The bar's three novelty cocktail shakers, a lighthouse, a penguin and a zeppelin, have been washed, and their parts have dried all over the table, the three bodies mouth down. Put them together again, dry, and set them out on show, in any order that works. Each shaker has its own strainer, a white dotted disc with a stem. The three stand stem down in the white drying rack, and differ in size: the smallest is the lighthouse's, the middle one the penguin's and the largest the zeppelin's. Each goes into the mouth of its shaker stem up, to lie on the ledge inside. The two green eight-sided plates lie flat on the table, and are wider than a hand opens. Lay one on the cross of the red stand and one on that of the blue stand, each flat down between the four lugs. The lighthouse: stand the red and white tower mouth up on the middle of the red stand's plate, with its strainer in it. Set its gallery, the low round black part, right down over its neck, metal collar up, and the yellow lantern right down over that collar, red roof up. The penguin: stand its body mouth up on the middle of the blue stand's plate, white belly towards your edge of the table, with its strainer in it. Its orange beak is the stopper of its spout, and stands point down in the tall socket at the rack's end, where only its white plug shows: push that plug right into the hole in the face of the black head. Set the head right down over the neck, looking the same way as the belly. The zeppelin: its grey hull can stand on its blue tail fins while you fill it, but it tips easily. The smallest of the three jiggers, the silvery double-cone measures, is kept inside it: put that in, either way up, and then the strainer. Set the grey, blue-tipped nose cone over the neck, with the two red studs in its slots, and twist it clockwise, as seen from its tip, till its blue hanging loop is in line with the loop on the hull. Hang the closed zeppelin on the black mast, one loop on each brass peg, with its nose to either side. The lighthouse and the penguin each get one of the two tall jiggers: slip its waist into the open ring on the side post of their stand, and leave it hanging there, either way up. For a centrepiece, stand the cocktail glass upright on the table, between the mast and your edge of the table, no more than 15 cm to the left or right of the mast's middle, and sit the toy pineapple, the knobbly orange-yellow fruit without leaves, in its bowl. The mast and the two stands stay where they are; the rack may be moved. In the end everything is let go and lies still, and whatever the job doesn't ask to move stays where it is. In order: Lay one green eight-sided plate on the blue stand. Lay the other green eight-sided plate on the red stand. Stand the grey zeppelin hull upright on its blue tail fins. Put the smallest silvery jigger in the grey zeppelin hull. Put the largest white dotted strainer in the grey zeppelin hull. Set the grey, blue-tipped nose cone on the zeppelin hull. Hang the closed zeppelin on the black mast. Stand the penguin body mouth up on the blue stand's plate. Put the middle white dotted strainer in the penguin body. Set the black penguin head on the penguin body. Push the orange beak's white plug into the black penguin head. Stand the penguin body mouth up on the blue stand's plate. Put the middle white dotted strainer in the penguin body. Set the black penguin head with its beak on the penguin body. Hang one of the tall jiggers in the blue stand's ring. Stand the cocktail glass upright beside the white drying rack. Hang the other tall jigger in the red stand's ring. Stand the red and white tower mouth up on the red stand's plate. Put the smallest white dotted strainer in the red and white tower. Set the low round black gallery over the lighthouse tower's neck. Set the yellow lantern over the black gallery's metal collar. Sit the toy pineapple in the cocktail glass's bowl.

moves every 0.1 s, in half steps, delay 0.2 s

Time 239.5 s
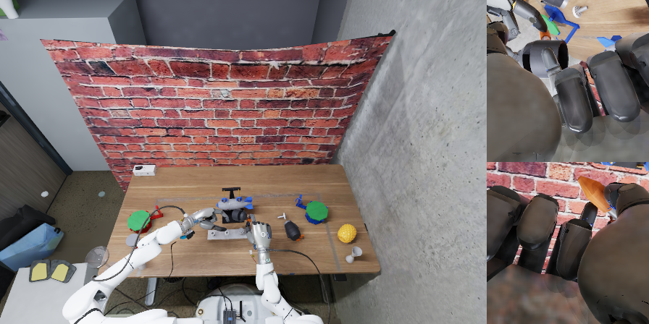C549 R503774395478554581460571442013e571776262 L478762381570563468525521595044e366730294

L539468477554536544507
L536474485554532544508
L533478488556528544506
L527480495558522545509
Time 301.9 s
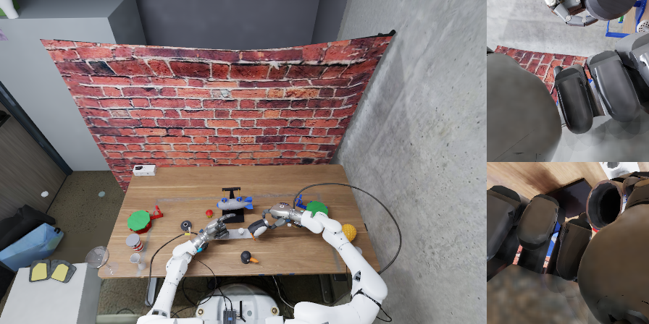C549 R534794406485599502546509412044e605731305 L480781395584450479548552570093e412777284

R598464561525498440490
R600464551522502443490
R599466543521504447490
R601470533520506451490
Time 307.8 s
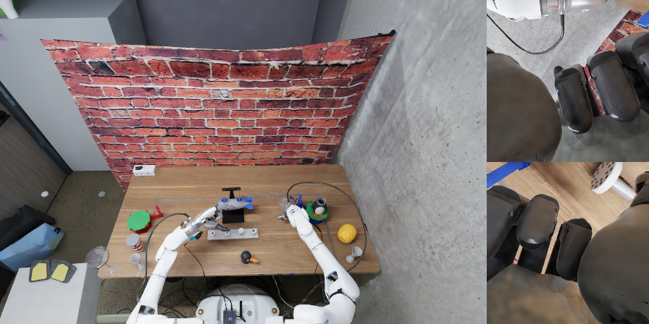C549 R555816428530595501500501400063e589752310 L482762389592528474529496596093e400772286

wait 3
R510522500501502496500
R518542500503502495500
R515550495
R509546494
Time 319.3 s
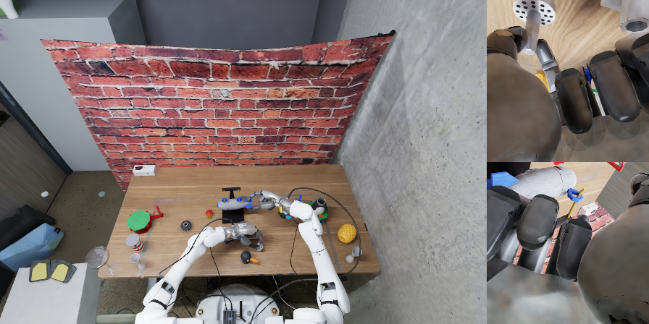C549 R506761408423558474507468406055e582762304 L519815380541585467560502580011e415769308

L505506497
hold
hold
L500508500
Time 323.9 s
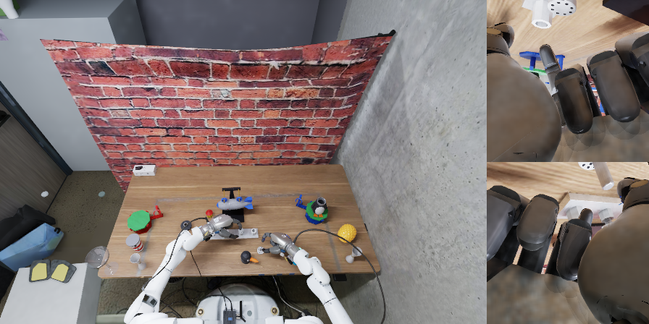C549 R523815379450587498497496400035e591763262 L490805394555583487534492594031e400769295

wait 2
R488516498
R480530498
R478530498
R484522499
R489514502
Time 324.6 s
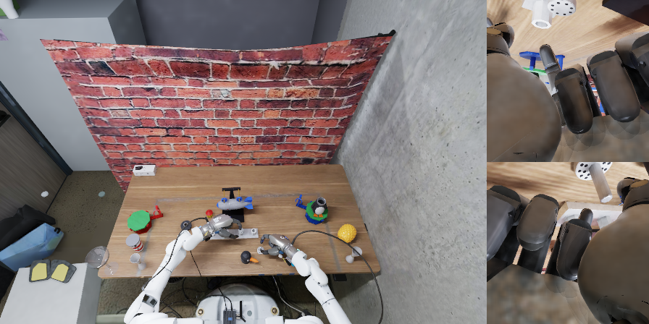C549 R521820379450587498497496400035e590763262 L490805394555583487534492594031e400769295

R492510500
R494504501500500500467
R498500502500500500467
R500498502500500500495
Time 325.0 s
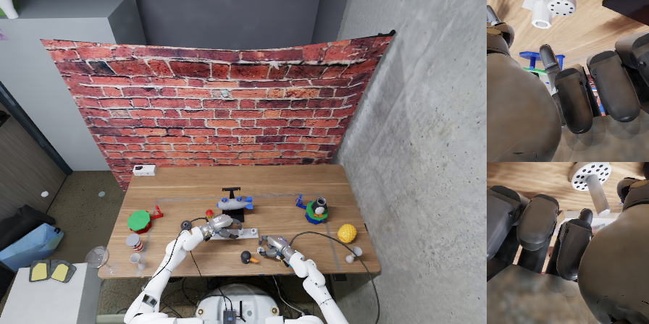C549 R519823378450587497497495400008e589765263 L490805394555583487534492594031e400769295

hold
hold
R500490502
R500484502
R500468502
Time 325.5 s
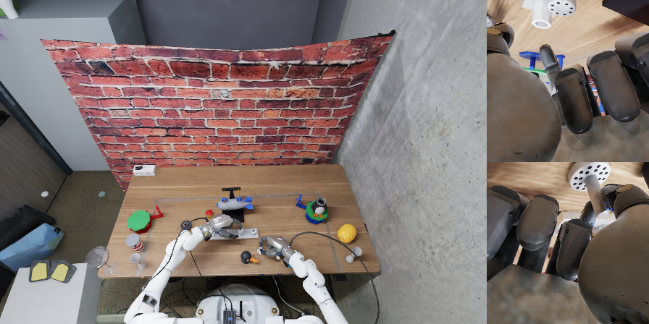C549 R519822378450587497497495400007e589764262 L490805394555583487534492594031e400769295

R502458500
R502470502
R502488502
hold
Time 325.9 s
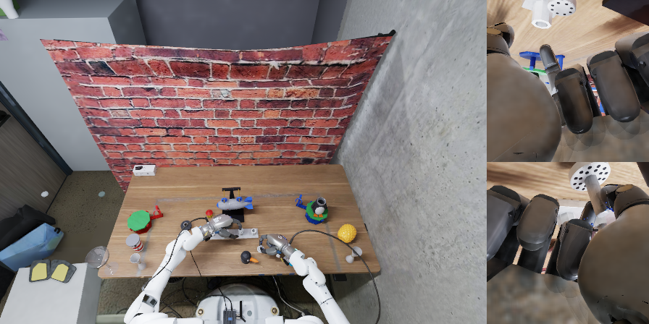C549 R519816379450587498497496400007e590764262 L490805394555583487534492594032e400769295

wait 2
R518490514502504498496 L513486498503502496500
R535482530503506495496 L525472497505504495500
R561468553508508491496 L545448491510508492500
R577454571510510492496 L558430485513510488500
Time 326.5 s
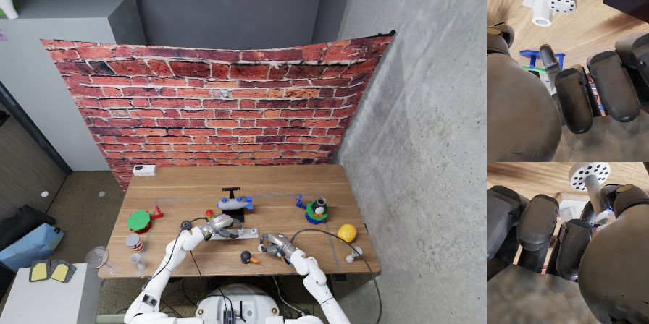C549 R522815381452588499495496400007e591763263 L492803394556582488535490593032e400769295

R588450579510514492496 L563422482513512488500
R588448577510516490496 L563424482513512488500
R589446573510516492496 L561424482513510488500
R590444571510516492496 L559424479513510488500
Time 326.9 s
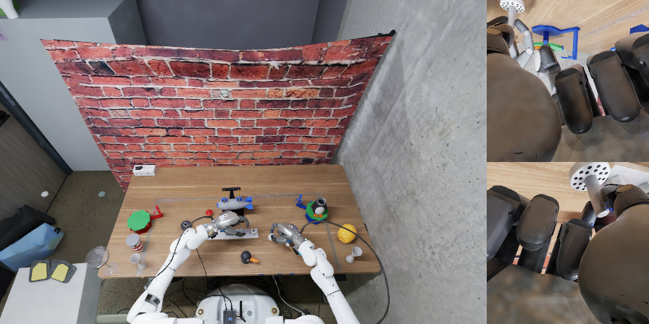C549 R538806395457590508487503401007e594761268 L503789391561578490540480589032e403770296

R592442570509518494496 L546438483510508490500
R590440567509518494496 L535452487508506491500
R593440564509518494496 L520476492503504496500
R592438562509518496496e518478530 L511490496
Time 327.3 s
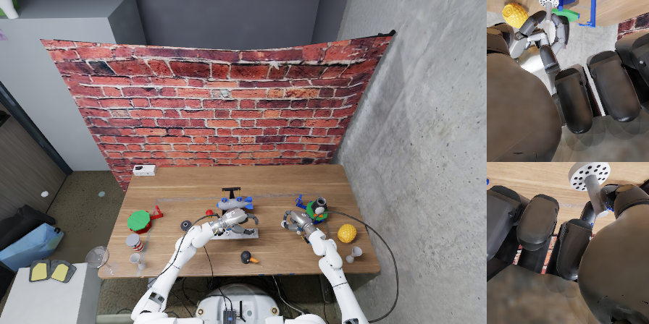C549 R556796408463591518475509404007e596758273 L512777388566575492543471586032e405770298

R594436558509520498496e517476528 L504498499
R597434556509520496496
R597434555509520498496
R596434550508520500496
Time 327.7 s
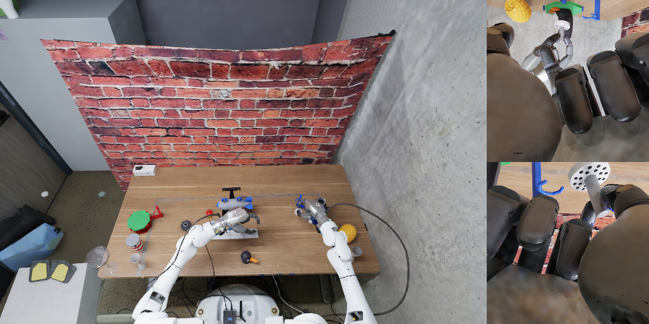C549 R574784419469591528463515408007e599754278 L513776388566574492543470585032e406770298

R603446546508524502496
R608456542505526503496
R588488528499522504496
R566512516497516504496
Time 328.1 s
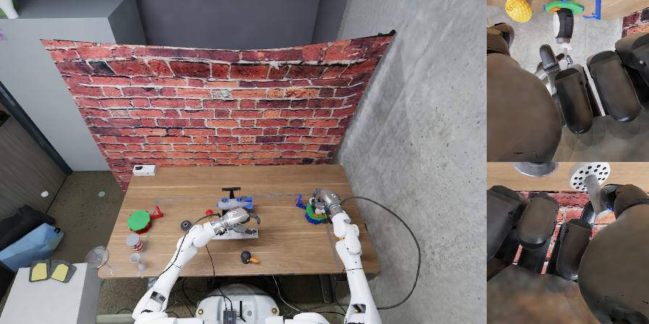C549 R594774428473589536449519416007e600752283 L513776387566574492544470585032e406771298

R532516504498508502496
R508510502
hold
hold
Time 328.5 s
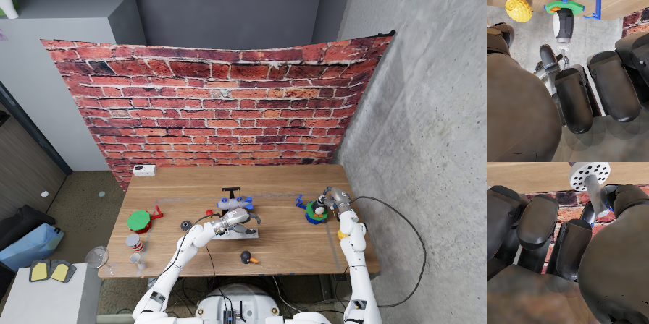C549 R602776430475589537443517420007e600752285 L513776387566574492544470585032e406771298

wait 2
R500506502498504500496
R500514502498508500496
R496514501
R496514499
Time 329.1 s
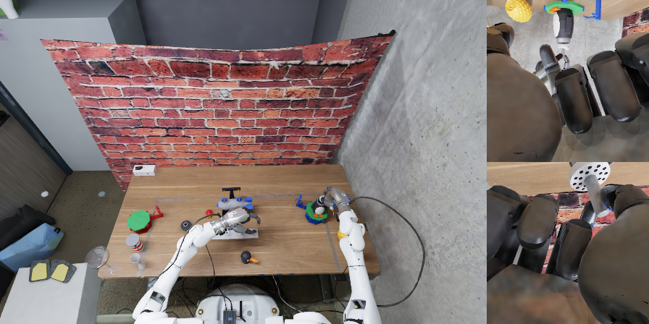C549 R603777430476590537441516421007e599752285 L513776387566574492544470585032e406771298

R496510497
R495508497498500502496
R493506496
R493504496497500504496
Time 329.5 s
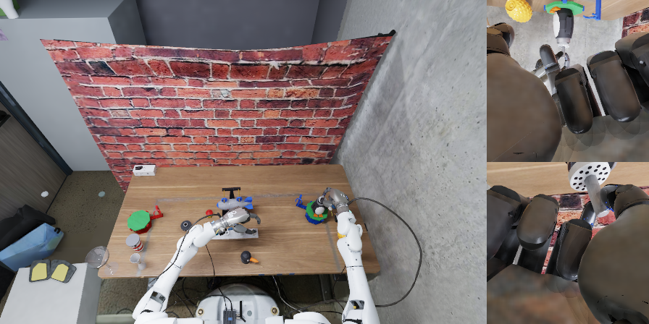C549 R602778430476590537440516422007e599753285 L513776387566574492544470585032e406771298

R496504497494500511496
R502506500492500517496
R511502504492500519496
R511502506490500518496
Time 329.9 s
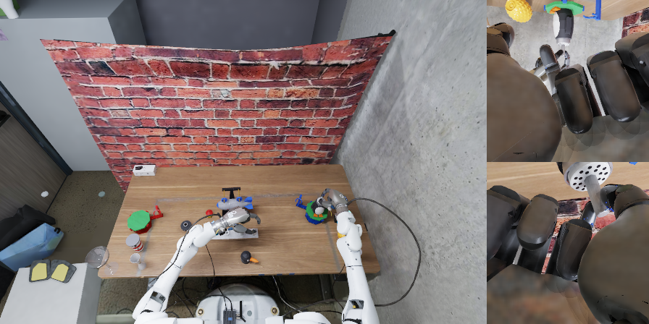C549 R601780429470589533439509421007e599753286 L513776387566574492544470585032e406771298

R509500506493500513496
R507500506496500509496
R505504503496500507496
R505504503496500507496
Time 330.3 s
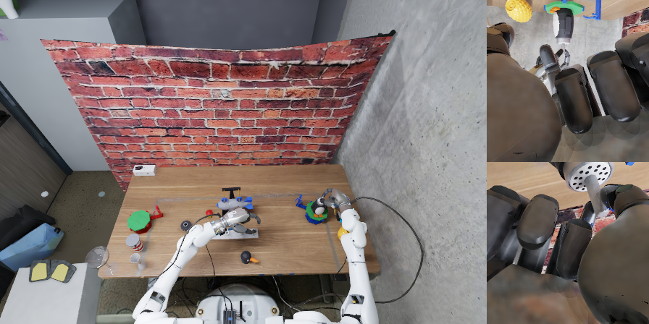C549 R602781430461588528439499421007e598752290 L513776387566574492544470585032e406771298

hold
hold
hold
hold
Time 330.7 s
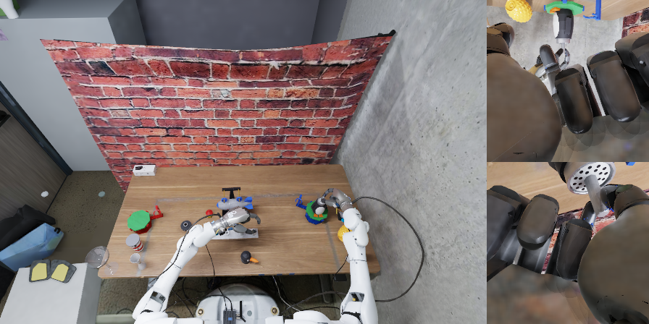C549 R603781431458587527439495421007e598751291 L513776387566574492544470585032e406771298

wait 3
R500504500
R500508500500500498496
R500506500500500498540
R500504500500500498540
R500504498500500500526
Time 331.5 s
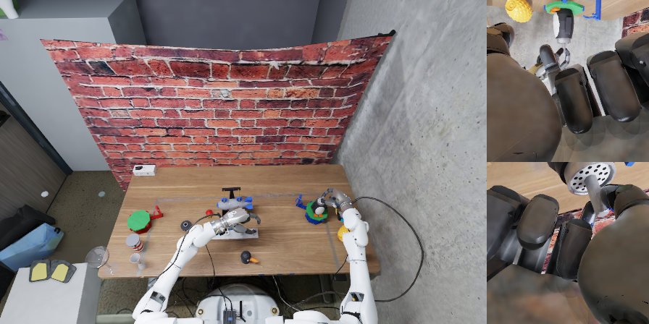C549 R603781431458587527439496421018e598751291 L513776387566574492544470585032e406771298

R500504498498500500505
hold
hold
hold
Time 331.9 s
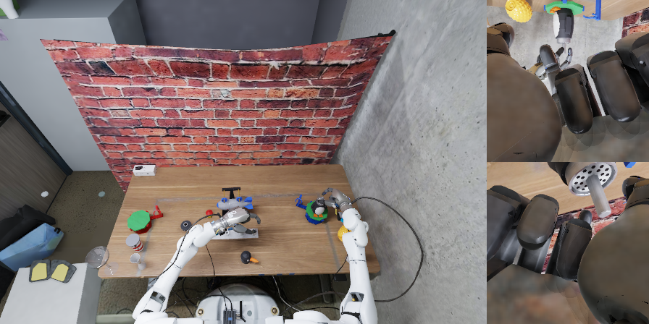C549 R603782431458587527439495421042e598751291 L513776387566574492544470585032e406771298

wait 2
R507490497
R511480494
R518462491
R521452486
R517448485502498498500
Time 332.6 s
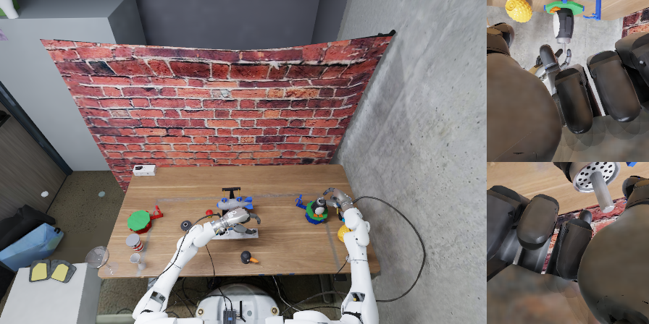C549 R605779430459587526439495421042e600750291 L513776387566574492544470585032e406771298

R511450484502496498500
R469472481499486494507
R431490478498478487507
R403516474497472485507
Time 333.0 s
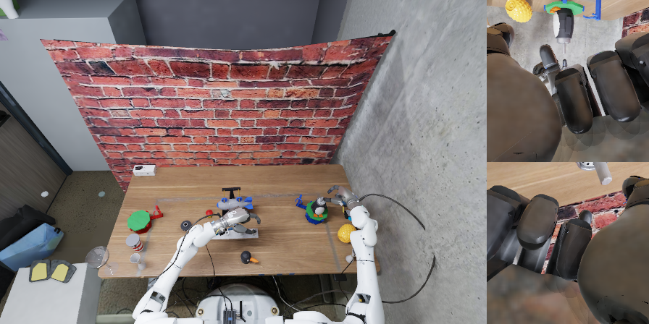C549 R606770426460588525442497418045e602747289 L513776387566574492544470585032e406771298

R395538473495470487505
R394550468492470488506
R397552465494472489505
R400552461496472491506
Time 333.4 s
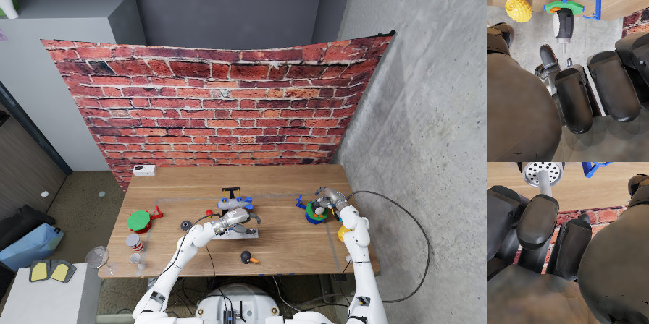C549 R586775421464592515459499409054e602747286 L513776387566574492544470585032e406771298

R400554459495472493500
R401552457495474493506
R399550453497472493505
R400548449497472495506
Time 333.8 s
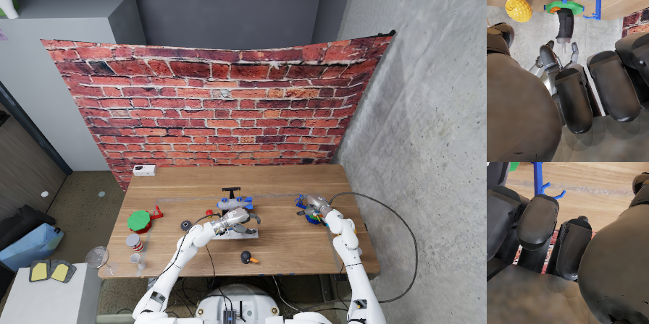C549 R567785414468595506476498403061e602749284 L513776387566574492544470585032e406771298

R403550447496474497500
R403548445498474498506
R403546444500474498500e498504489
R404544440500474500505e498504489
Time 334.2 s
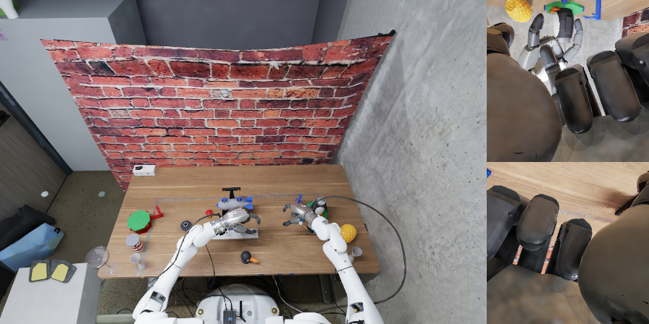C549 R551793406471596500492498400067e601751283 L513776387566574492544470585032e406771298

R407544436500472500500
R409544435500474502500
R408542432502474502500
R408540428501474504500
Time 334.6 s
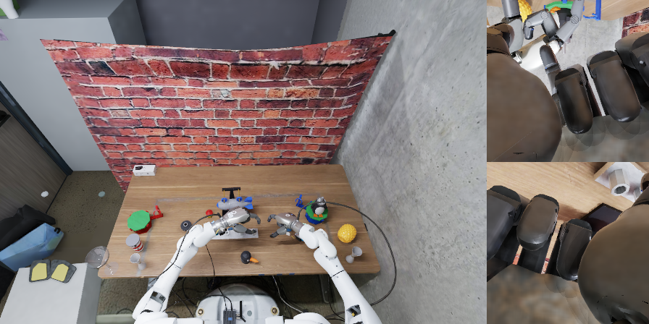C549 R530802393472596495512499401072e600753281 L513776387566574492544470585032e406771298

R411540427499476506500
R417544426499478506500
R418546422499478506500
R438538434497484505500
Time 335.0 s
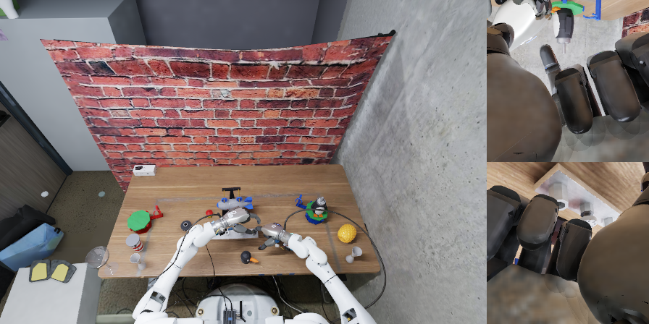C549 R513810380471595492529500404072e597756279 L513776387566574492544470585032e406771298

R454530448497490505500
R477514473497494504500
R489506485
hold
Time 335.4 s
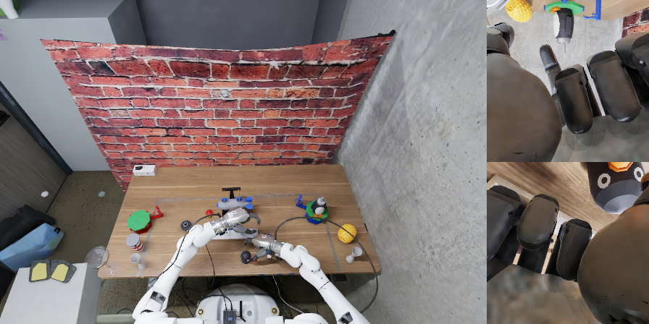C549 R504816369469594487537500407072e595759277 L513776387566574492544470585032e406771298

hold
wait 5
R494514499
R487530495
R487532493
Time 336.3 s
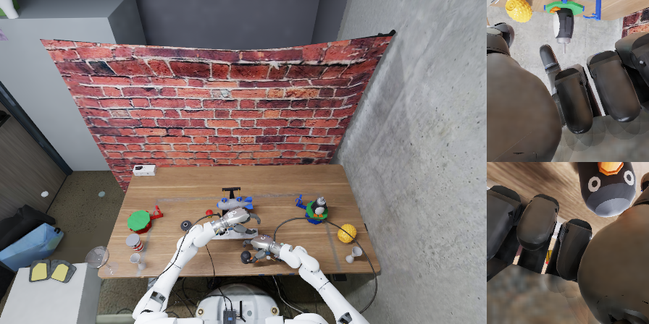C549 R504817369468594487537500407072e595759277 L513776387566574492544470585032e406771298

R491526494
R496518499
R496512499
R498506500502502500460
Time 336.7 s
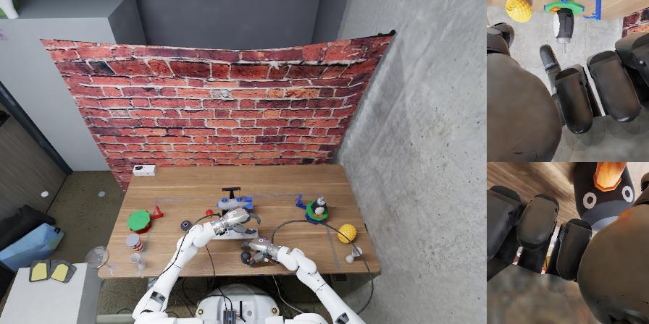C549 R502823368468594487537499407072e593761277 L513776387566574492544470585032e406771298

R500502500502502500460
R502504498500500500460
R502502500500500498460
R502502500500500498460
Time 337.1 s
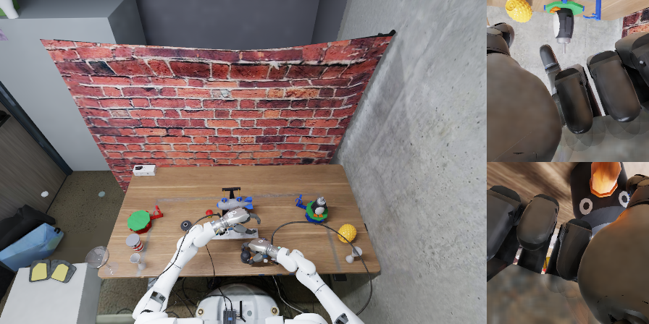C549 R501823368468594488537500407050e593761276 L513776387566574492544470585032e406771298

R502502500500500500460
R502494500
R502488500
R502478500
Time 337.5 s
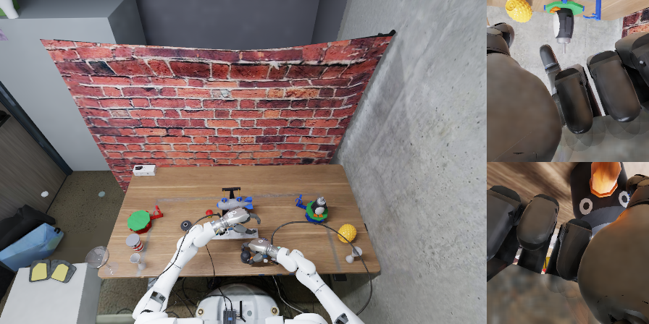C549 R501823368468594487537500407050e593761276 L513776387566574492544470585032e406771298

R500468502
R500466502
R498466502
R498478502
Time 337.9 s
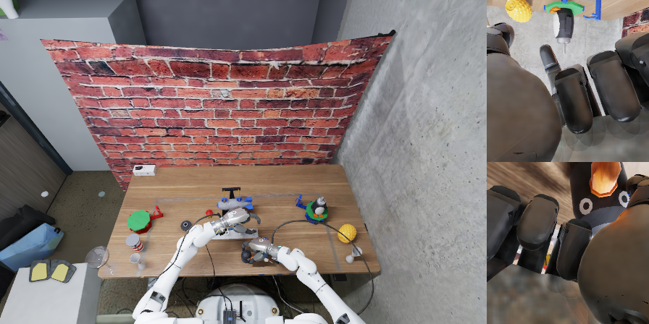C549 R501819368468594487537500407050e594760276 L513776387566574492544470585032e406771298

R498488502
R500494502
R500494502
R500494502
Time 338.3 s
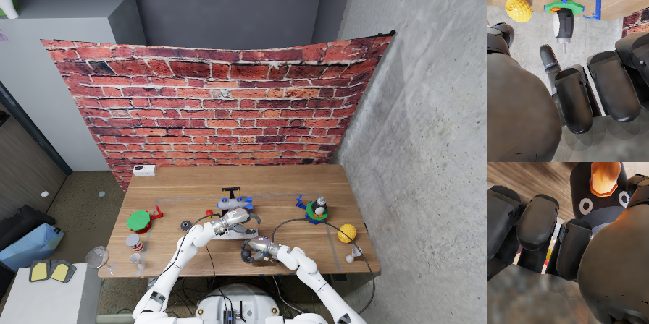C549 R501816368468594487537500407050e594760276 L513776387566574492544470585032e406771298

R500494502
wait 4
R515496515500506500490 L506496501507500504500
R530490531500512500490 L514494503513502507500
R554482556500520498490 L524486503522504513500
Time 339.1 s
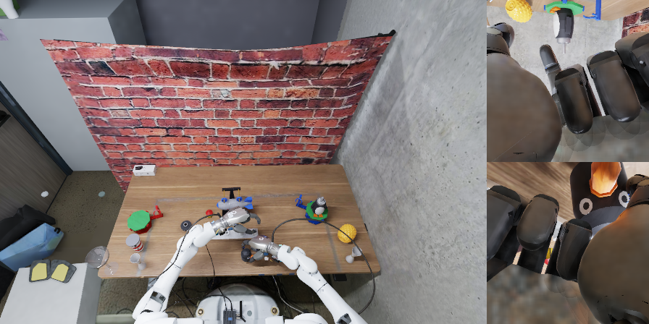C549 R502815369467594488536500407050e595759276 L513776388565575493544470585032e406770299

R569478573502526498490 L530484504529506518500
R580474580502528498490 L532480504531506519500
R581472576500528500490 L532482504531506519500
R581466574500528500490 L530482502531506519500
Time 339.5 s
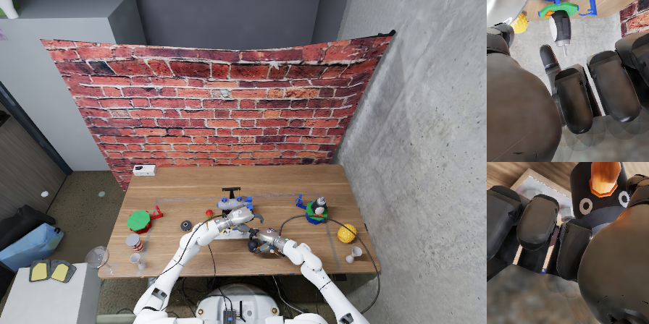C549 R514811382466594494520501402050e596758276 L518775389556583506550461577032e407769302

R581460574502526500490 L530482502531506519500
R579454571502524498490 L530480504531506517500
R582450568502526498490 L530480502531506517500
R583444566502526498490 L530482502531506517500
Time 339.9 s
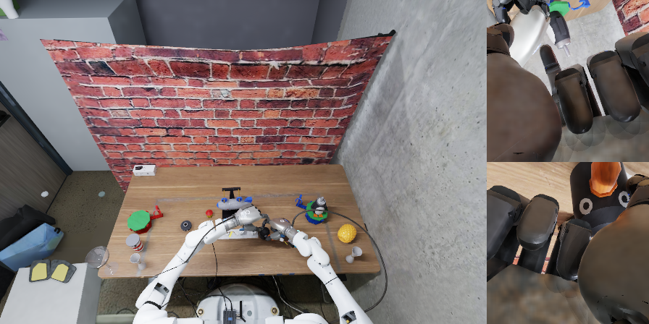C549 R530804396466594500502501400050e597757278 L523772391544587523559453566032e409767307

R581444562502524500490 L531482500531506517500
R582442558502524500490 L524484501524504513500
R588444557502526498490e514478519 L521484498519504508500
R589442553502524498490e516476520 L511492498511502504500
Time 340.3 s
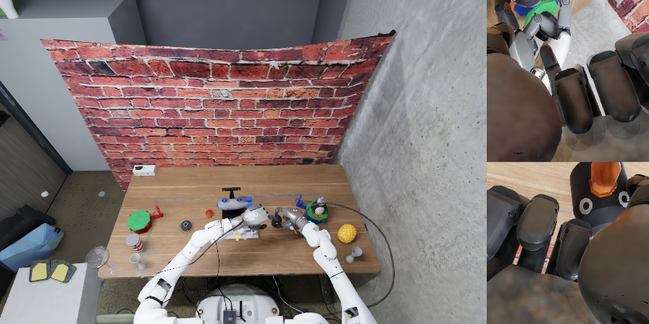C549 R546793408466594507484501401050e599754281 L528770392535585539567448554032e410765311

R590440549502524498490 L505496497
R591440545502526500490
R590438541502526500490
R592438537502526500490
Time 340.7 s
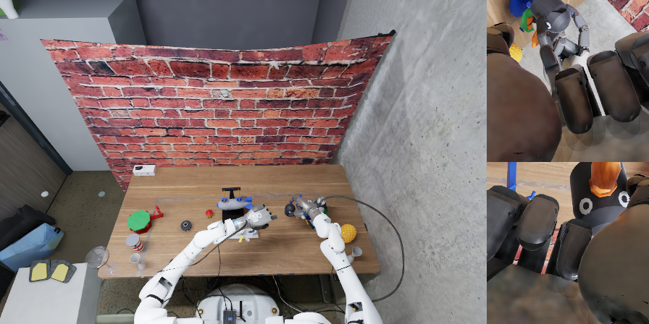C549 R564782417468594513467502406050e601750284 L529769391533584543568447551032e411765312

R593436535502526500490
R595436534504526499490
R596436532505526497490
R601456525502530498490
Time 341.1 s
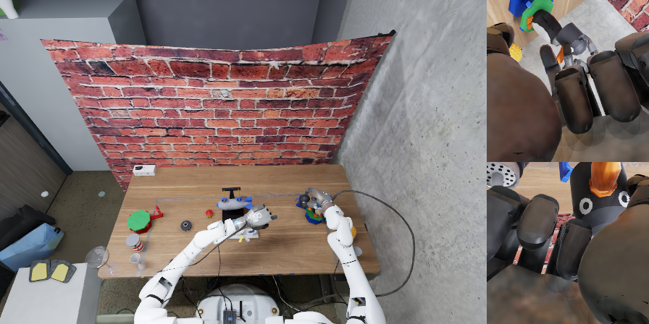C549 R582771424471594520450503413050e602747288 L529769391533584543568447550032e411765312

R606470522502532498490
R579506514500526502490
R550530506497518504490
R520530500495508503490
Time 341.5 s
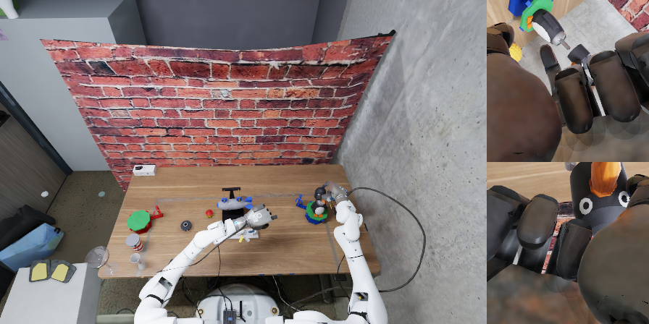C549 R601765428476593526434504425050e603745290 L530769391533584543568447550032e411765312

R506514499
hold
hold
hold
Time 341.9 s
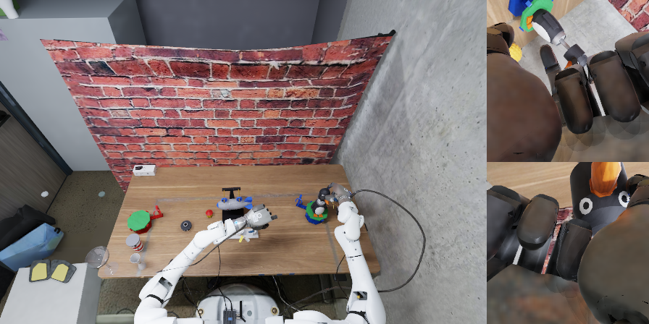C549 R603768428476594525431502427050e602746291 L530769391533584543568447550032e411765312

R502510500
R502518500
R500524500
R500526500500502500490
R500526500
R498526500
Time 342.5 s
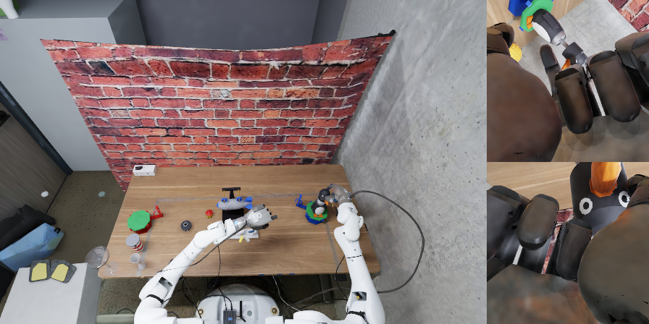C549 R603771429476594526431502428050e602747291 L530769391533584543568447550032e411765312

R502522498499500506490
R506516499500500512490
R511512498501500516490
R511510498501500516490
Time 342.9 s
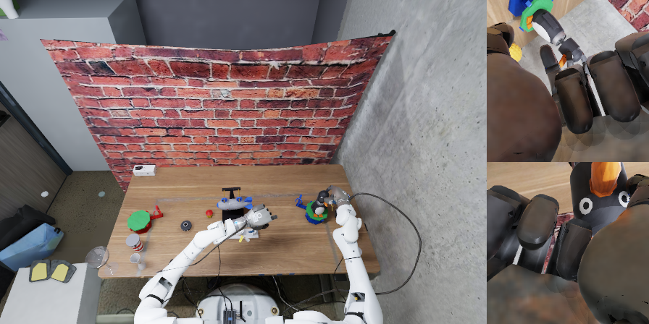C549 R604775429472593526431499428050e601748290 L530769391533584543568447550032e411765312

R513512498501502516490
R512510500501502516490
R508512500500500510490
R504510501
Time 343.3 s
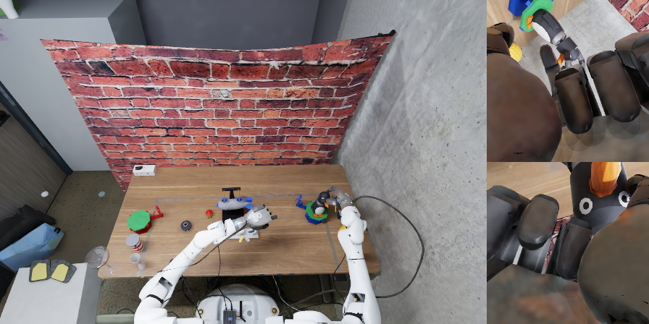C549 R605778428462589526431492428050e600750290 L530769391533584543568447550032e411765312

R498506500
R494504501500500498490
R490504500
R490504500
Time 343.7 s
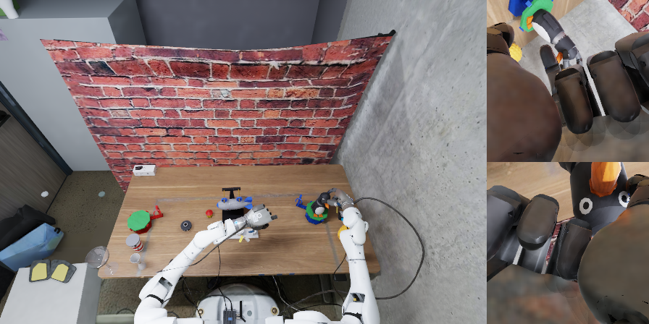C549 R606779429461588526431491428050e599750290 L530769391533584543568447550032e411765312

R492506500500500492490
R494508499501500486490
R490510498499500485490
R490510498497500485490
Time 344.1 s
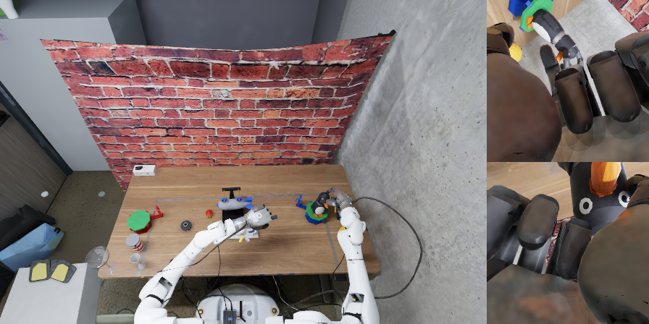C549 R604779429466590527430495428050e599751290 L530769391533584543568447550032e411765312

R494512499498500489490
R496514497498498491490
R499518496497500493490
R499520496497500493490
